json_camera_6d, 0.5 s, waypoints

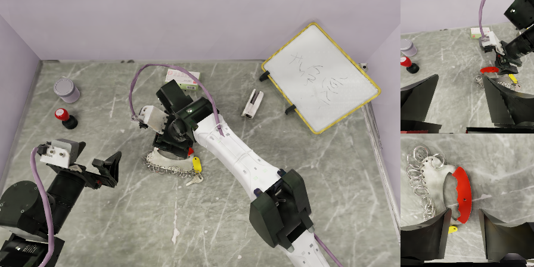R -64 32 766, -41 27 87, 24 -89 39, 53. L -240 39 604, 27 -80 53, 96 23 -14, 91. Camera 746, -1 -40 -92
{"right": {"position": [-0.064, 0.032, 0.766], "rotation": [-0.879, -0.367, -0.304, 0.239, -0.891, 0.386], "gripper": 0.053}, "left": {"position": [-0.240, 0.039, 0.604], "rotation": [0.008, -0.551, -0.834, 0.964, 0.226, -0.140], "gripper": 0.091}}

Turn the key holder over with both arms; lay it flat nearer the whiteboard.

{"right": {"position": [-0.068, 0.042, 0.788], "rotation": [-0.871, -0.378, -0.312, 0.244, -0.886, 0.393], "gripper": 0.052}, "left": {"position": [-0.240, 0.038, 0.604], "rotation": [0.008, -0.551, -0.835, 0.964, 0.226, -0.140], "gripper": 0.091}}
